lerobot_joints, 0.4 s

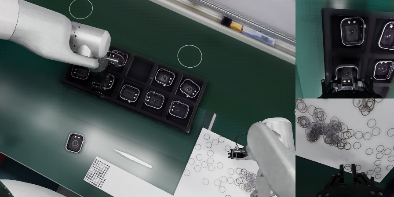R joints 86 56 -118 -93 -71 -56 20, 381 -289 48, 1 -1 -100, -47 88 -1, 16. L joints -96 24 133 -89 112 -45 23, 398 149 49, 0 -1 -100, 98 19 0, 19. Camera 171 -111 953, 25 13 -96, 46 -89 0
{"right_j1.pos": 85.6, "right_j2.pos": 55.5, "right_j3.pos": -118.4, "right_j4.pos": -93.4, "right_j5.pos": -71.3, "right_j6.pos": -55.9, "right_j7.pos": 19.7, "right_grip.pos": 23, "left_j1.pos": -96.1, "left_j2.pos": 24.0, "left_j3.pos": 133.3, "left_j4.pos": -89.3, "left_j5.pos": 112.1, "left_j6.pos": -44.9, "left_j7.pos": 22.6, "left_grip.pos": 28}

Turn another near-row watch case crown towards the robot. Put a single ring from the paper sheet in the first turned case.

{"right_j1.pos": 88.3, "right_j2.pos": 54.7, "right_j3.pos": -122.2, "right_j4.pos": -93.4, "right_j5.pos": -70.6, "right_j6.pos": -54.1, "right_j7.pos": 18.5, "right_grip.pos": 16, "left_j1.pos": -96.9, "left_j2.pos": 23.4, "left_j3.pos": 134.7, "left_j4.pos": -89.4, "left_j5.pos": 115.5, "left_j6.pos": -42.8, "left_j7.pos": 25.2, "left_grip.pos": 36}
